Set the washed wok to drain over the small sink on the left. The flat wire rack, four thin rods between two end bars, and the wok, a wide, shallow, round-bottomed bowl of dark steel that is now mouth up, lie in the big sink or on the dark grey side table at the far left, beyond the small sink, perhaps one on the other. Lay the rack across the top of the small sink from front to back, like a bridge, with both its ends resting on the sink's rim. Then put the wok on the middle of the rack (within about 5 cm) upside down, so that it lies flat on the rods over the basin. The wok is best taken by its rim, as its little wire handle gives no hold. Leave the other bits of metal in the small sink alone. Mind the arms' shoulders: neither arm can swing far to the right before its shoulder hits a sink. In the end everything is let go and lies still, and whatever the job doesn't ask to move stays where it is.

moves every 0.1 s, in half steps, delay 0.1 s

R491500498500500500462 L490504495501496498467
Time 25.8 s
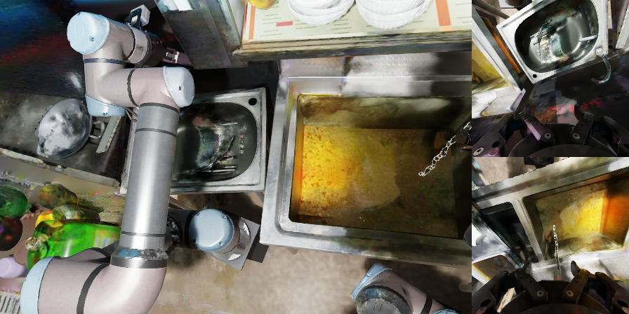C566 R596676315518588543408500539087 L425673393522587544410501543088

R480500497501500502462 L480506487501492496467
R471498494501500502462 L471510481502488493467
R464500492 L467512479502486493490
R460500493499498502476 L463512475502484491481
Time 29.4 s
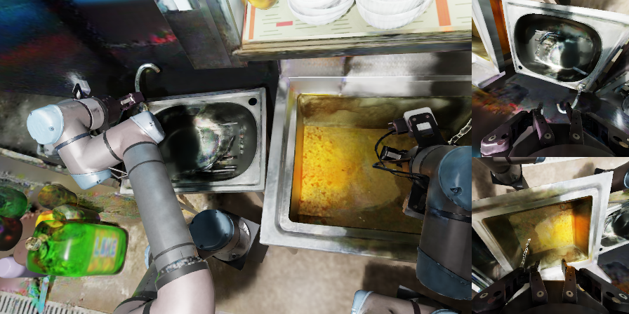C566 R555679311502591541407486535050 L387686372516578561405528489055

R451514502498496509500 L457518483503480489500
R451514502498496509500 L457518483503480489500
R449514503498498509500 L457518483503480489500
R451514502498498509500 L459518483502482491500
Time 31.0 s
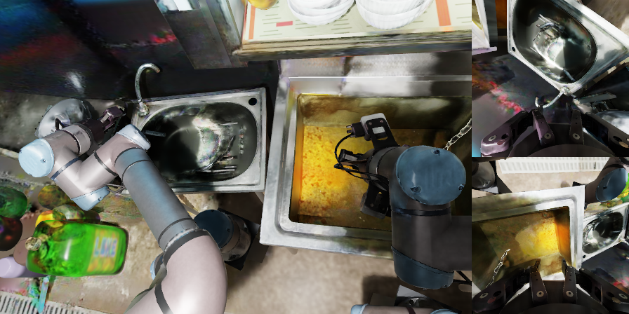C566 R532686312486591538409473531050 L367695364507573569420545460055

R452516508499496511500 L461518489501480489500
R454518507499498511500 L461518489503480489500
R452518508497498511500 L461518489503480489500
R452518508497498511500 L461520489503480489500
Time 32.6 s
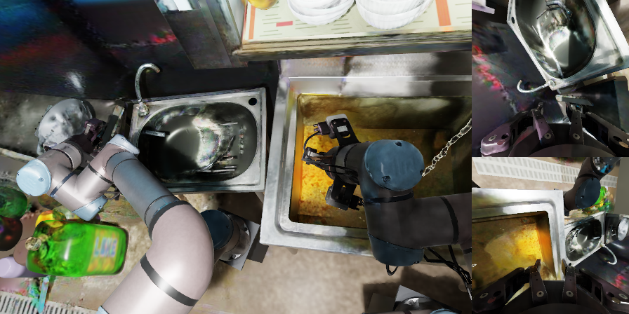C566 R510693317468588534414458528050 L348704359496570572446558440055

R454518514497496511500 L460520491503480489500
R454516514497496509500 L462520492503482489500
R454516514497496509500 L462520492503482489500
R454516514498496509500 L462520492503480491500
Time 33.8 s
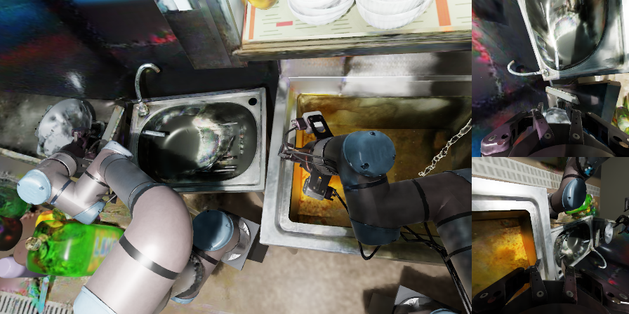C566 R494699323455584530419448526050 L334712357487569571470566431055

R454512520499498511500 L458520494503480491500
R456510519499498511500 L460518493503480491500
R456510519498496509500 L460518493503480491500
R456510519498496509500 L460520493503480491500
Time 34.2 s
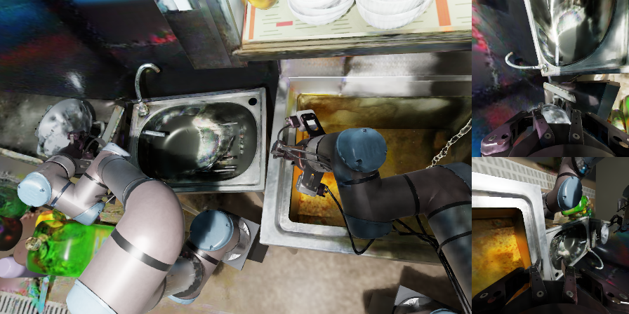C566 R489701325451582529421444525050 L330714356484568571478568430055

R456508521498496509500 L458520494503480489500
R454508522499496511500 L458520494501480489500
R454508522499498511500 L458520494501480489500
R456508521499498511500 L461520495502480491500
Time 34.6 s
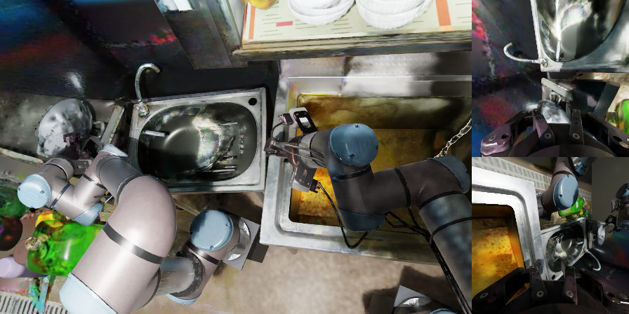C566 R485702327448581528422442524050 L326716355482568571486569429055

R456508521498498509500 L461520495502480491500
R457506523498498509500 L461520495503480491500
R455506524498496509500 L459520496503480491500
R456504526498496509500 L458522494503480491500
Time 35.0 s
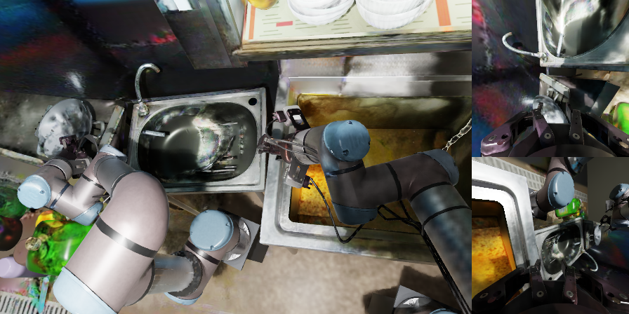C566 R479703330444579527425439524050 L320719354478569569496570429055

R456504526498496509500 L458522494503480491500
R457504525498498509500 L460522493503482491500
R457504525498498509500 L460522493503482491500
R457502525498498509500 L458522494503480489500
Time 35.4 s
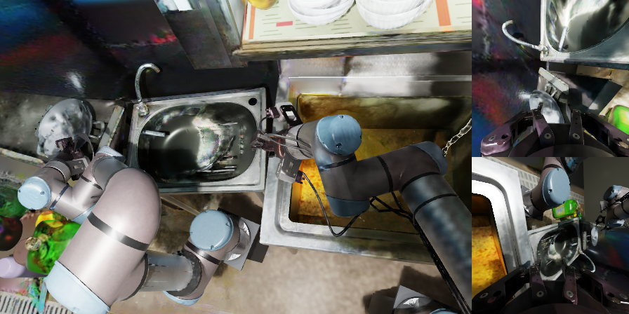C566 R475704333442577526426436523050 L316722354476569568504571430055

R457502525498498509500 L458522494501480489500
R457502525498498507500 L459520496501480489500
R459502525498498507500 L461520495502482491500
R463502524500498506500 L465518496502482491500
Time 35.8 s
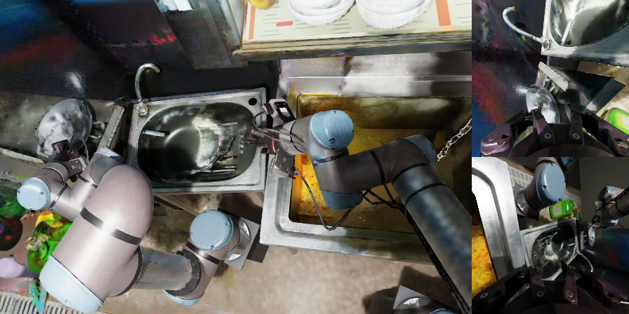C566 R469704336439575525429434523050 L311725353473570567514571431055

R466500520500498506500 L469516495502486493500
R470500519 L472514496502486493500
R474500516 L474514495503488495500
R475500516499498504500 L474512497503488495500
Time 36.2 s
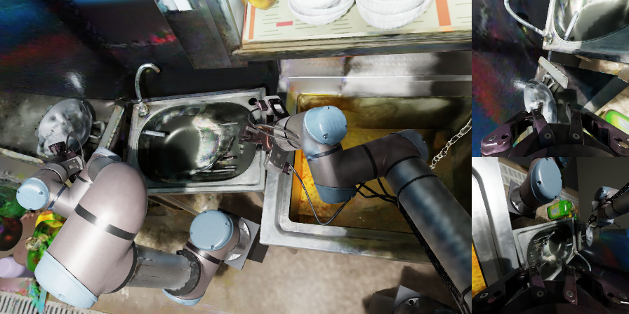C566 R465704339437574524430432523050 L307727352471570565520571433055

R477500515 L476512497501490496500
R479498513 L479510498501490496500
R481498512 L480510497501492496500
R483498511499498504500 L482508497501492496500
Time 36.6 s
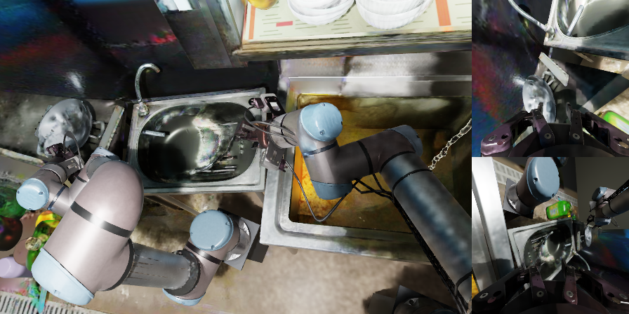C566 R463705341436573524431432523050 L305728352470570565525571434055

R484498509 L485508498501492498500
R484498509 L485506498501494498500
R486498508 L487506498501494498500
R488500508 L487506498
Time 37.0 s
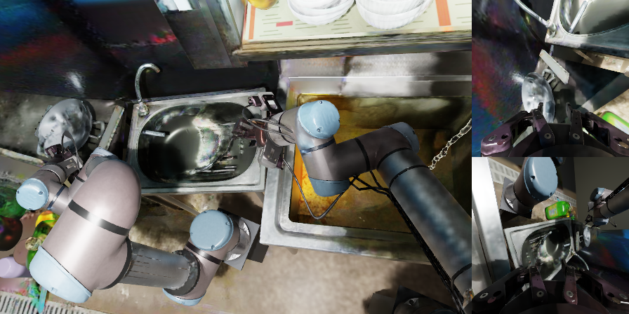C566 R461704342435572523432431523050 L303729352469570564528571435055

R490500507 L489504499501496498500
R489500505 L489504499
R489500505 L491504498499496498500
R491498505 L491504498
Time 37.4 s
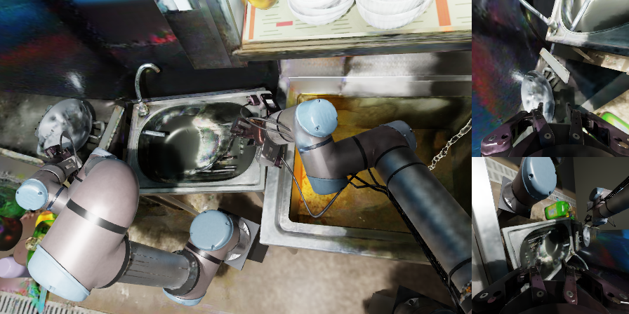C566 R460705343434572523432430523050 L302730351469571564530571436055

R491498505501500502500 L491504498499496498500
R491498505 L491504498
R491500505 L492504500501496498500
R491500505 L491504498
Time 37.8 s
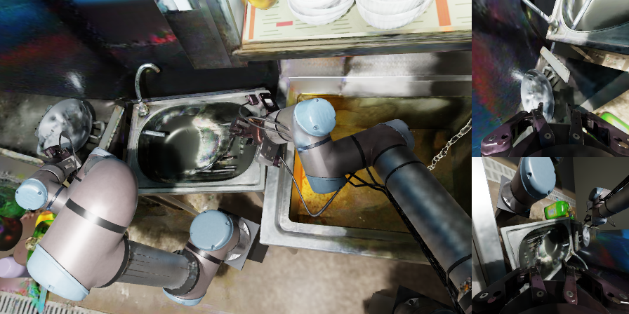C566 R459704343434572523432430523050 L301730351468571563531571436055

R491500505499500502500 L491504498501496498500
R491498505 L491504498
R491498505 L492502500502496499500
R493498504 L494502500
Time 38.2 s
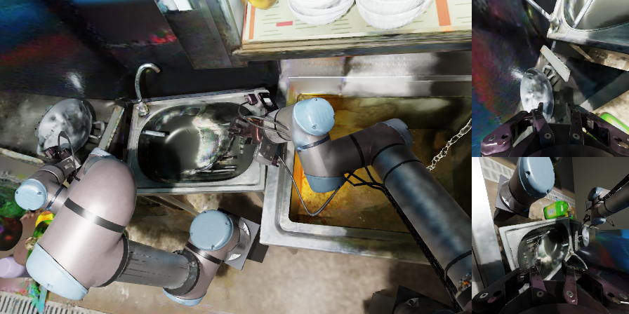C566 R458705344434571523433430523050 L300731351468571563533570437055

R494498502 L496500499
R496500501
hold
hold
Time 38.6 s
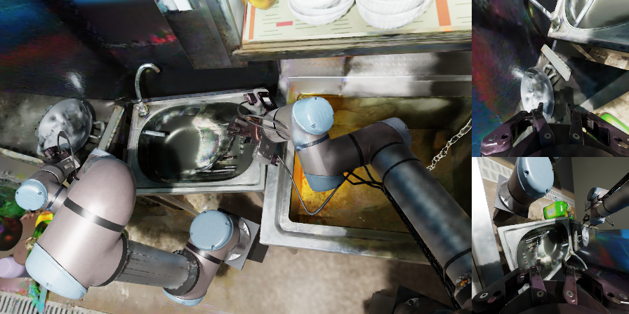C566 R458704344433571523433430523050 L299731351468571563533571438055

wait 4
L493510504500502500500
L486518508502506499500
L479526513504510499500
L473528514508512500500
L477522513506510500500
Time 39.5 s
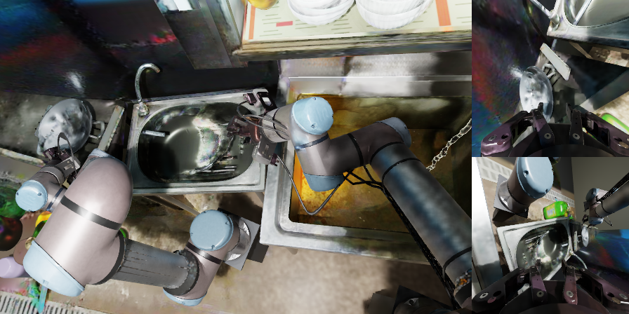C566 R457704344433571522433430523050 L298733351468570563533571438055

L477522515506508500500
L478524517506508500500
L477528520506508500500
L475530520506508498500
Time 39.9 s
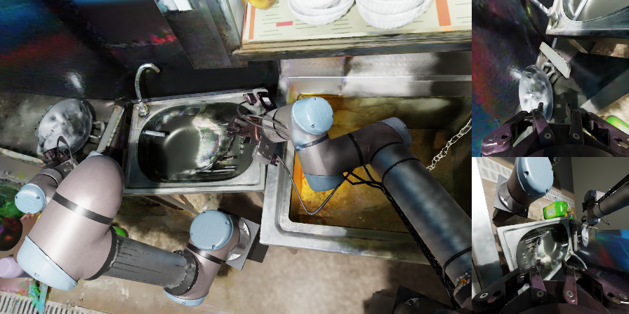C566 R457704344433571522433430523050 L295736353471569567531573438055

L478530525504508499500
L479530529504506499500
L483530532
L483532534
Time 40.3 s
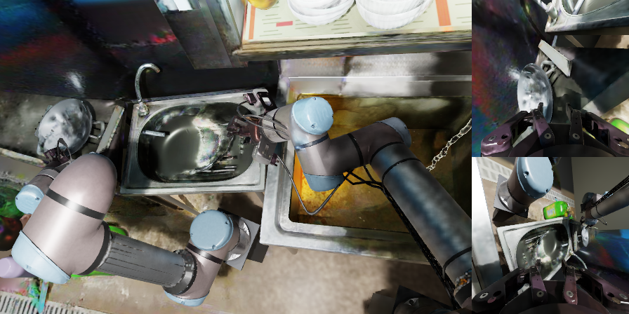C566 R457704344433571522433430523050 L293740356474568569529574439055

L490524528
L490520524
L492516521
L493512517
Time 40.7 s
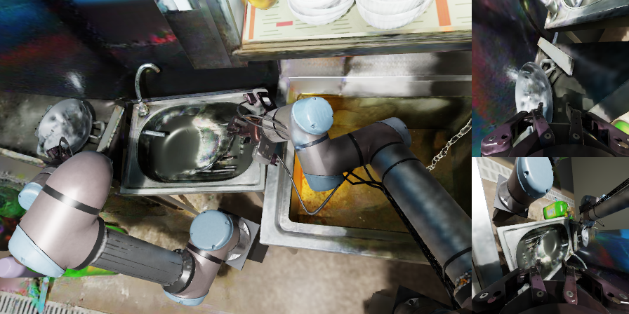C566 R457704344433571522433430523050 L291744359474567570529574439055

L494510514
L495506512
L497504509
L498502507
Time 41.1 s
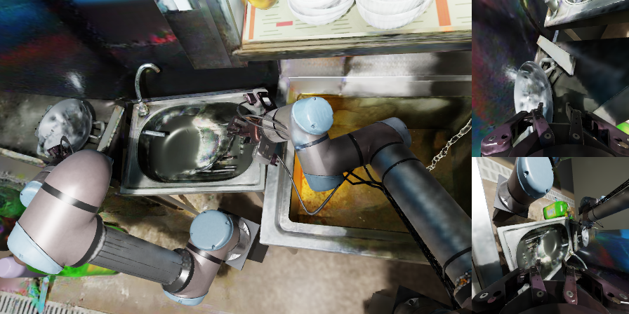C566 R457705344433571522433430523050 L291745360474567570529574439055

L497500505
L499500504501500502460
L499498502501500502460
L499498502500500500460
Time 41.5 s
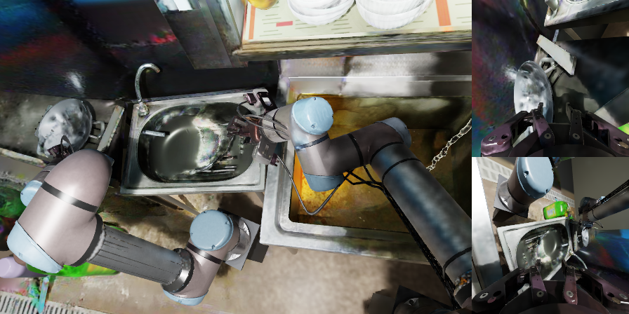C566 R457704344433571522433430523050 L290746361474567570529574439055

hold
L500500500500500500460
L500500500500500500473
L500500500500500500485
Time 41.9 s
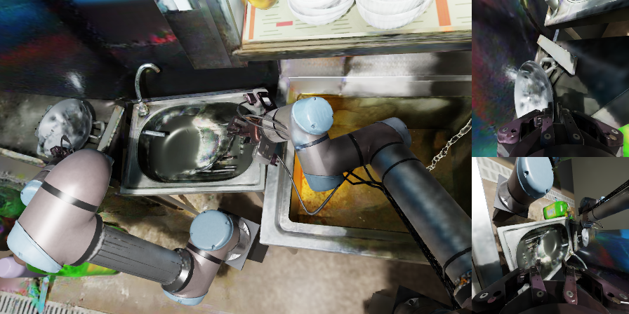C566 R457704344433571522433430523050 L290745361474567570529574439015

L500500500500500500485
L502502499500500500493
L502502499500500500493
L502502499500500500493
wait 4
L501492498
L503480497
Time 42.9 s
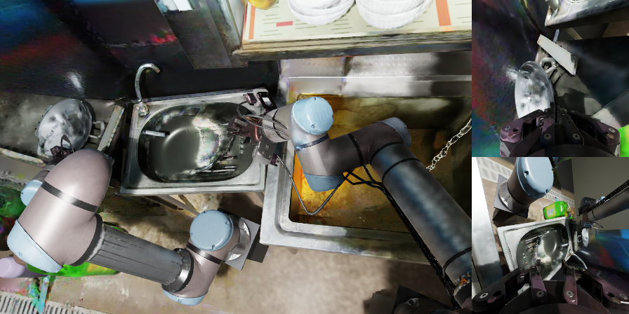C566 R457704344433571522433430523050 L290745362474567570528575440006

L505468494
L505456494
L505448494
L503444495
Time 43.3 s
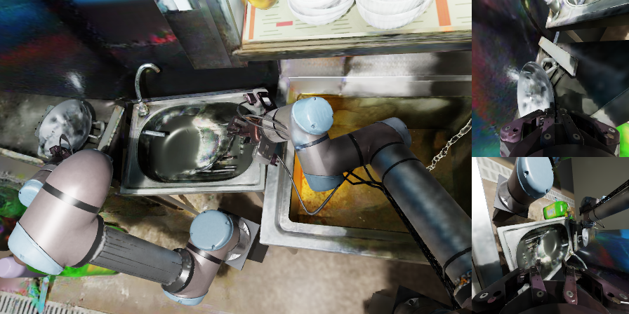C566 R457704344433571522433430523050 L291743361474567570529574439006

L503442495
L501446496
L504446493
L507448489
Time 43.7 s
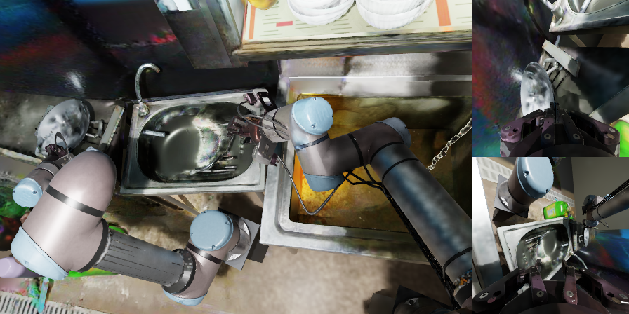C566 R457704344433571522433430523050 L292738360475567569529574439006

L511448486
L512446486
L514448483
L516448483
